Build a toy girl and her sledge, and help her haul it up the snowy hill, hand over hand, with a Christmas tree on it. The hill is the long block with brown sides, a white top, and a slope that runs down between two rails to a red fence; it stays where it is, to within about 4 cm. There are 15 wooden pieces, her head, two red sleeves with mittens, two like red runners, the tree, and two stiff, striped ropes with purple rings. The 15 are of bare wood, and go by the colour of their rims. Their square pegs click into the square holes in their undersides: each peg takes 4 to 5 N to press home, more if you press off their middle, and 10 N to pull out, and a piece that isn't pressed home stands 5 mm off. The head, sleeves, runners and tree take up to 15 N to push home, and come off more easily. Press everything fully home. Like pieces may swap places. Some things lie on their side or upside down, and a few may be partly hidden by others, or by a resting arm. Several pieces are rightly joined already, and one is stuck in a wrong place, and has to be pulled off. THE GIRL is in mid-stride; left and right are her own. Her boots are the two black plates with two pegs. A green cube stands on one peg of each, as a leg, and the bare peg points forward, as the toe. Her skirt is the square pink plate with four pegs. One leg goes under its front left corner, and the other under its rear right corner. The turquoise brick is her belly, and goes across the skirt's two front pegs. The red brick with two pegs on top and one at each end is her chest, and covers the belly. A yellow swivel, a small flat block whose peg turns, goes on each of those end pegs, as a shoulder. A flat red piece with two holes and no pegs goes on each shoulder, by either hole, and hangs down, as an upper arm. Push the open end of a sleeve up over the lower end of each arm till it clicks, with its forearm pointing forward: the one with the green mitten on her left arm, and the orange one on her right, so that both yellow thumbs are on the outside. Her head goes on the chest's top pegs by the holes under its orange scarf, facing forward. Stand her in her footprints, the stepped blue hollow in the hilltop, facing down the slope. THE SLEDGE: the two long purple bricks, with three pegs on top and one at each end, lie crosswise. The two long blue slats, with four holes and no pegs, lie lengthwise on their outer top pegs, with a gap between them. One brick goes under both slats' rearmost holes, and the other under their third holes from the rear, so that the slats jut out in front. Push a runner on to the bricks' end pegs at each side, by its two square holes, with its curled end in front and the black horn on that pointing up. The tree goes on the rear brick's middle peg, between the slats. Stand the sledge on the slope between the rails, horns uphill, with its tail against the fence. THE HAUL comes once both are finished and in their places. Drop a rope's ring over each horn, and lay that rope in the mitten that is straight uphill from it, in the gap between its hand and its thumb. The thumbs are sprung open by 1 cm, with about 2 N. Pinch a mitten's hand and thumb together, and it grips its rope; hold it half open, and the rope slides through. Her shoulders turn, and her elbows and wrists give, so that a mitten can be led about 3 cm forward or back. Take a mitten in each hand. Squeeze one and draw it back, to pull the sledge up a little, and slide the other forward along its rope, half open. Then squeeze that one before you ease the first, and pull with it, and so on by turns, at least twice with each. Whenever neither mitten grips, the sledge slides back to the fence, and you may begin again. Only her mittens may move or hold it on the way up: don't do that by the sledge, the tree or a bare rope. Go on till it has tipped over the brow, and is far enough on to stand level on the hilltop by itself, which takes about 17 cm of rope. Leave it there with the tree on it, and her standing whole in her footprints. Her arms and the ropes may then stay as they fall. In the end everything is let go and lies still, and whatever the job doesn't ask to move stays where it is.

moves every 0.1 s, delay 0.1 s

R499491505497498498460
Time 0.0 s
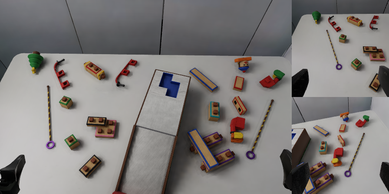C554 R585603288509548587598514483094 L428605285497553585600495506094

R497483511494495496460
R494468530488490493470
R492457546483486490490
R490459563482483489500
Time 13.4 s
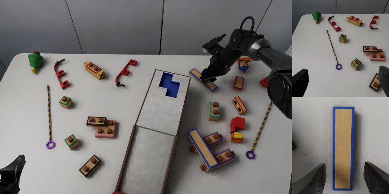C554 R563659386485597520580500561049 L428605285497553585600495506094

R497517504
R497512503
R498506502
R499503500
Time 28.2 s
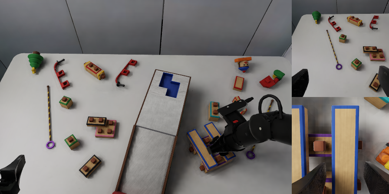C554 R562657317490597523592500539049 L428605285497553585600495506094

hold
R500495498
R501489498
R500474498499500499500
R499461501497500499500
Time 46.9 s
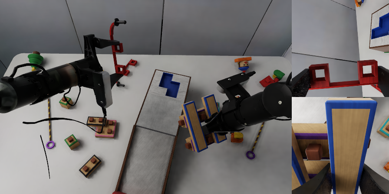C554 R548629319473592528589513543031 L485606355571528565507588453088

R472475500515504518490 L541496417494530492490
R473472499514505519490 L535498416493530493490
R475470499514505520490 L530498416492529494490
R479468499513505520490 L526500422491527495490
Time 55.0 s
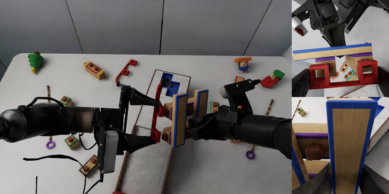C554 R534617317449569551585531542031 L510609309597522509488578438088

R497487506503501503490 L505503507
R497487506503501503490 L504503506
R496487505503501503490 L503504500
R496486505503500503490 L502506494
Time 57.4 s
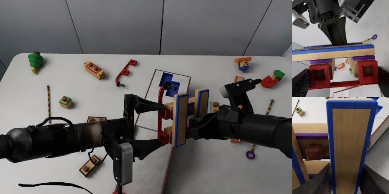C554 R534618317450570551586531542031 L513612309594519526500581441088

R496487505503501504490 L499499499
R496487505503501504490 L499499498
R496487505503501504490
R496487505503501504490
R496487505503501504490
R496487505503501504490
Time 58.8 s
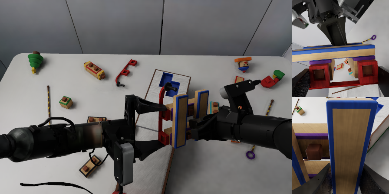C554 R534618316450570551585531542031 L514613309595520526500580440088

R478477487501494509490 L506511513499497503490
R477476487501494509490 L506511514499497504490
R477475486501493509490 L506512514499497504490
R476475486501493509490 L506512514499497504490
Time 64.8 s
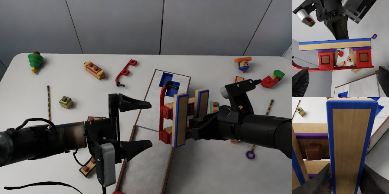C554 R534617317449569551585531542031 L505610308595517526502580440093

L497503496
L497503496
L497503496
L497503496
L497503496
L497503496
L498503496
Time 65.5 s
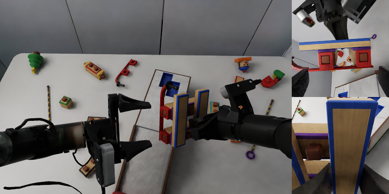C554 R534617317449569551585531542031 L505610307595517526501580441093

L498503497
L498503497
L498503497
L498503497
L498502497
L498502498
L499502498
L499502499
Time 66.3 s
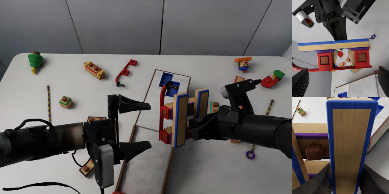C554 R534617317449569551585531542031 L505610307595518526501581441093

L499502499
L499502499
L499502499
L499502499
L498502499
L499502499
L499503499
L497503511499494502466
L494502524499489502466
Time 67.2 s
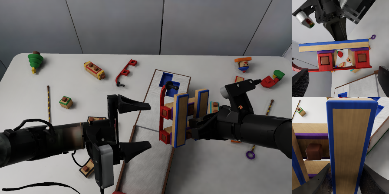C554 R534617317449569551585531542031 L505610307595518526501581441087

L486502549498478503479
L481500568497469503500
L471505581491461504500
L463512585485456504500
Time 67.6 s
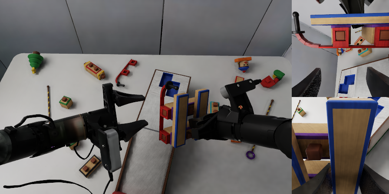C554 R534617317449569551585531542031 L501609321586520547513580441060

L459525581475456503500
L460534576468457501500
L469540571462461497500
L477543568459464494500
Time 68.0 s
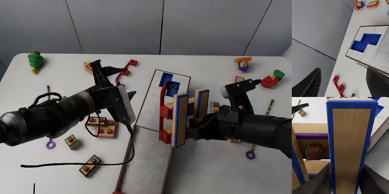C554 R534617317449569551585531542031 L490616348555538574541565436060

L482544569458467490500
L483545571459467488500
L479550567460467487500
L475554563460466487500
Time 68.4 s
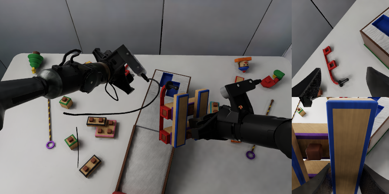C554 R534617317449569551585531542031 L486628372532566568571531437060

L475558551465469489500
L477559542470473490500
L487548526481483494500
L496536515489492497500
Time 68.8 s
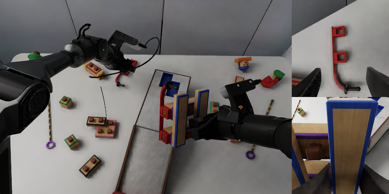C554 R534617317449569551585531542031 L479646391520585549591503459060

L501519506495498499500
L502507502
L502502500
L502500499
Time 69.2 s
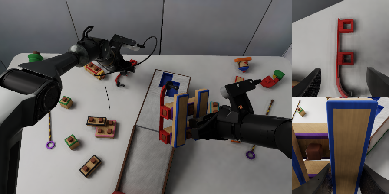C554 R534617317449569551585531542031 L478653394519587545593499464060

L502501499
L502501499
L502501499
L502501499
L502501499
L502501499
L502501498
L502502498
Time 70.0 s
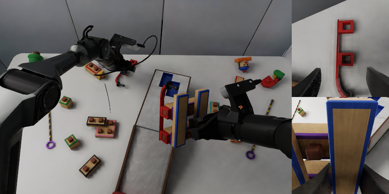C554 R534617317449569551585531542031 L478652394519587545593499464060

L501502498
L502508502
L504515506498501499500
L506523510498501498500
L507527512498501498500
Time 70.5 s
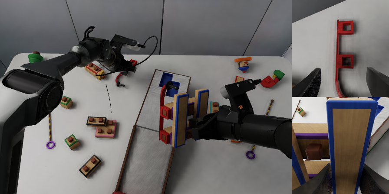C554 R534617317449569551585531542031 L479655395519587545593498464060

L505522510
L503516508
L501507505
L501502503
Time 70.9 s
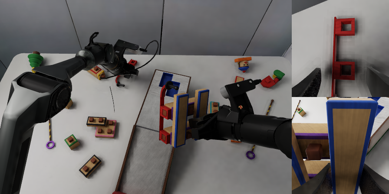C554 R534617317449569551585531542031 L481662397521588543593496464060

L500500502
hold
hold
L500500501500501501460
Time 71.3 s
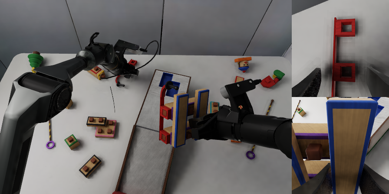C554 R534617317449569551585531542031 L481662398521588543593496464060

L500500501500501501460
L500500501500501500471
L500501500499501501486
L500501500499501501486
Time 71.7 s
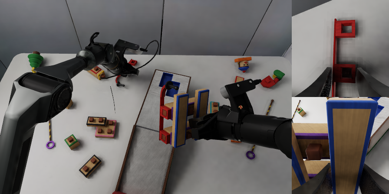C554 R534617317449569551585531542031 L481662398521588543593496464031

L499500499499500500486
hold
hold
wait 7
L499494499
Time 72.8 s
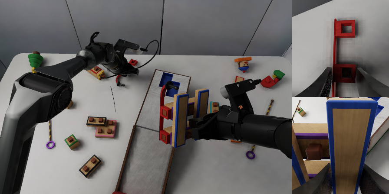C554 R534617317449569551585531542031 L481662398521588543593496463031

L499487499
L501477489497492500490
L502467481496484499490
L503471472496475499490
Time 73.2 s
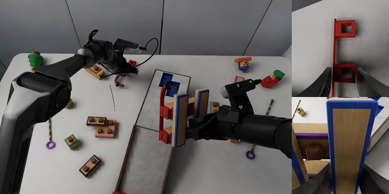C554 R534617317449569551585531542031 L480660396519590540595494468031

L505481466496470499490
L504492463498467499490
L502497462499466499490
L499496464503467498490
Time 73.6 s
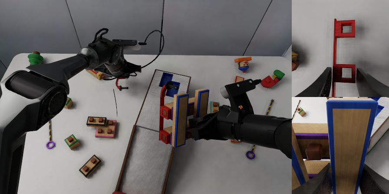C554 R534617317449569551585531542031 L479654385505592539600494502031

L499493467506468497490
L499493469509469496490
L501494471512471495490
L503504476512477495490
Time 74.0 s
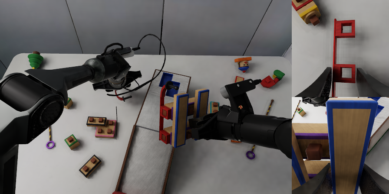C554 R534617317449569551585531542031 L477654372490591541592493538031

L505514482512483495490
L506517492508491496490
L507514498505497497490
L508508502503502498490
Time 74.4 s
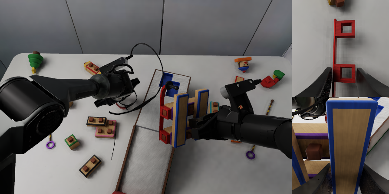C554 R534617317449569551585531542031 L475658365483587547582486555031

L507506502502503499490
L506503504
L505501505
L505501505
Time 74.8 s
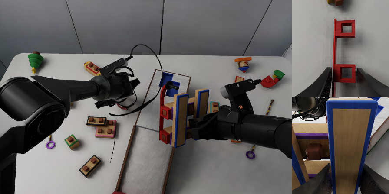C554 R534617317449569551585531542031 L476659366484586548582484556031

L506501505
L506501504
L506500504
L506500504
L506500504
L506500504
L506500504
L506500504
L506500504
L506500504
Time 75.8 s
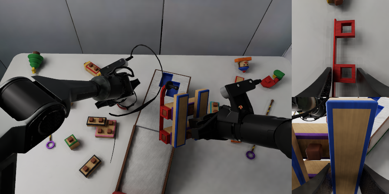C554 R534617317449569551585531542031 L476659366485586548582484555031

L505500503
L503500502
L501500501
hold
L501499501
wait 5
L501502501500498499490
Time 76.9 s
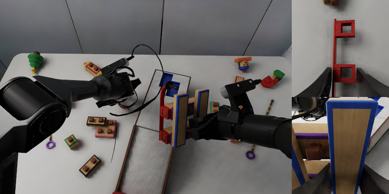C554 R534617317449569551585531542031 L477659367486586549582483554031

L501505500500497499490
L500508500499495498490
L500510499499493498490
L500508499499494498490
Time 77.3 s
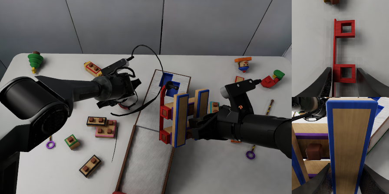C554 R534617317449569551585531542031 L477660367485586549581483556031

L500506499499494498490
L501504499499496499490
L501503498499497499490
L500503497499497499490
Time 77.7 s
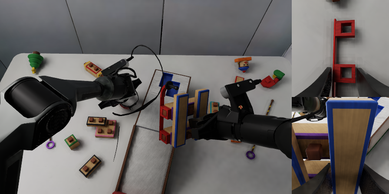C554 R534617317449569551585531542031 L478662368485586549579481558031

L499503496499497500490
L499503496499497500490
L499503496
L499503496
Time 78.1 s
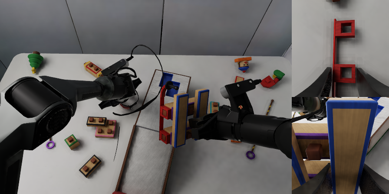C554 R534617317449569551585531542031 L478662368485586549579481558031

L499503496
L499503496
L499502497
L499502498
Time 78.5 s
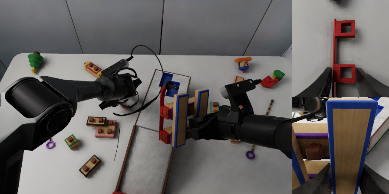C554 R534617317449569551585531542031 L478662368485586548578481559031

L498503498
L498502498
L499502498
L499502498
L499502498
L498502498
L499502498
L499502498
L499502498499499500519
L499502498499499500519
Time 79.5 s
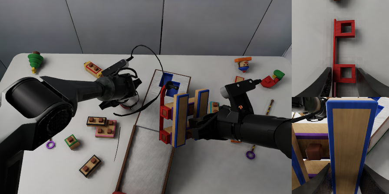C554 R534617317449569551585531542031 L478662367484586548578481559033

L499502499499500500513
hold
hold
hold
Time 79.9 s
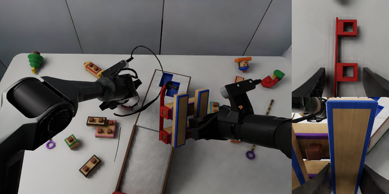C554 R534617317449569551585531542031 L478662367484587547578481560048

hold
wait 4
L500496498
L501492496
L501480491498503502540
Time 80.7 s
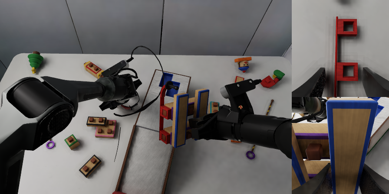C554 R534617317449569551585531542031 L478663367484587547578482560048

L499469487496506504540
L495470489492513509531
L490477495488520512512
L487484500485527514500
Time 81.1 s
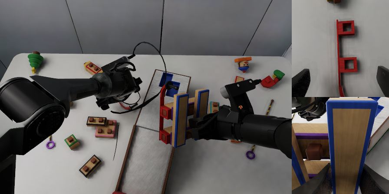C554 R534617317449569551585531542031 L477656364483589543584490553091

L485486504483531513500
L485487505482535511500
L487489505481538509500
L490492504481541507500
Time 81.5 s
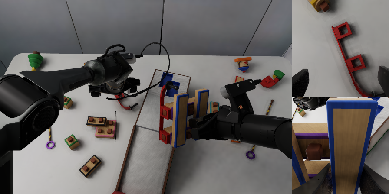C554 R534617317449569551585531542031 L474652365483593534596508526093

L492494503481543505500
L495494503483545502500
L497493504485546499500
L500492506489548495500
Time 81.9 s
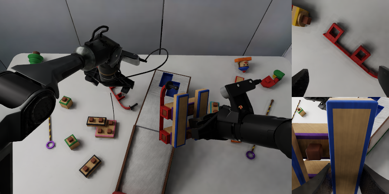C554 R534617317449569551585531542031 L471649367492598518595514471093

L501491507491550493500
L503497511495547492500
L505504515497543492500
L505513514498527494500
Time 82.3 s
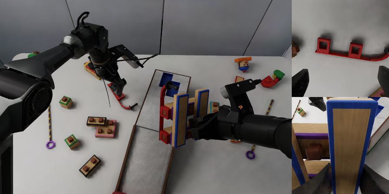C554 R534617317449569551585531542031 L472647370507599509567502426093

L505518512499513497500
L503513506499504499500
L502506503
L501500502
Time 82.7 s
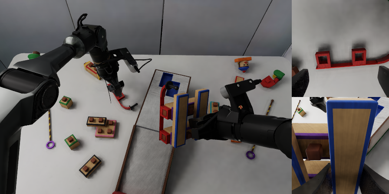C554 R534617317449569551585531542031 L473652373511599505553498415093

L501498502
L501499501
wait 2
L501504502501499498500
L502509502502499497500
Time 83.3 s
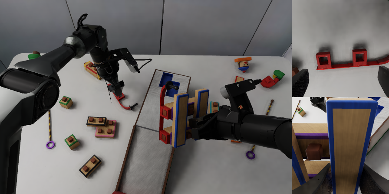C554 R534617317449569551585531542031 L473652373511599505553498415093

L502517502502499497500
L501523504503499497500
L502523505502499498500
L502524504
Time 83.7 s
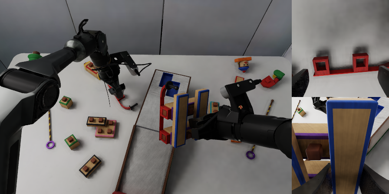C554 R534617317449569551585531542031 L474656373514599506553498415093

L501519503
L501514502
L501508501
L501504501
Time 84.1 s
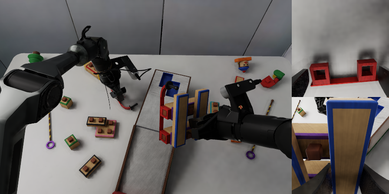C554 R534617317449569551585531542031 L474662374514599507553498415093

L501503500
L501503500
L501503500
L501503500
L501503500
L501503500
L501503500
hold
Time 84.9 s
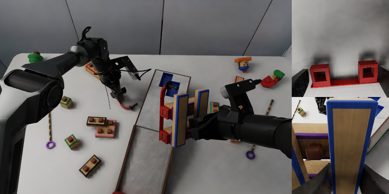C554 R534617317449569551585531542031 L474663374515599507554498416093

hold
L500500500500500500481
L500500500500500500481
L500500500500500500487
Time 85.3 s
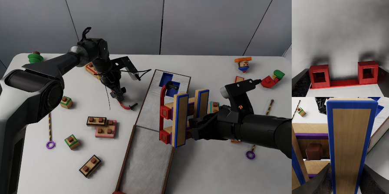C554 R534617317449569551585531542031 L474663374515599507554498416087

L500500500500500500487
L500500500500500500487
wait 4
R504498502495505503490 L500494500
R509497504491511506490 L499488500
R517491507481522514490 L502466495502501500490
R523486508473532521490 L504444491504502499490
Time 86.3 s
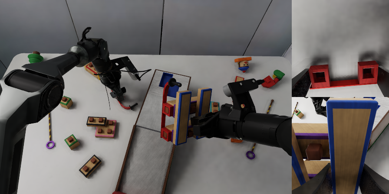C554 R536617318451570551587535535031 L474663374515599507554498416087

R522484506468537528490 L506430481508505499490
R518484503467538532490 L508428473510507498490
R510490500467537534490 L509434461513509498490
R504494498467536535490 L510439455515510498490
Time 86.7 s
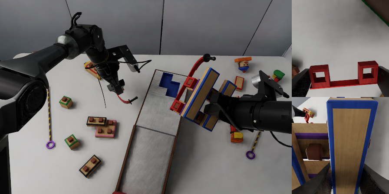C554 R544613320451572550576563484031 L476643368518597514550503414087

R500498497467536535490 L523446454520512497490
R498500497467536536490 L536452455524514495490
R497504497467536536490 L552462460527516493490
R497508496466535536490 L561470465527517492490
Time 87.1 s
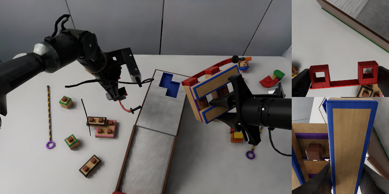C554 R545611321446568550532571438031 L484628352525592529538518409087

R497509497466535536490 L566475469526517490490
R498509498466535536490 L568477470524516488490
R499510499466535536490 L566477466521516485490
R500510501467536536490 L565475462519516484490
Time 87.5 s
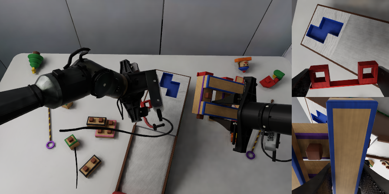C554 R544613320441563551477547415031 L504623339542580544522537410087

R502510502467536536490 L561472457517516482490
R503510503467536536490 L560470454516516481490
R503509502468533535490 L556471456514516482490
R503509502470531534490 L553473459512514482490
